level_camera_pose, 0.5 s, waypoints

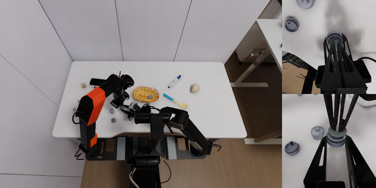R -109 882 397, -89 15 43, 43 0 90, 26. L -114 850 401, 0 100 0, 61 0 79, 4. Camera 937, 1 87 49, 100 -1 0
R473721349411515543543500590026 L471713350500600500561500579004

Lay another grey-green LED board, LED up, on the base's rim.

R473721349411515543543500590000 L471713350500600499561501579000
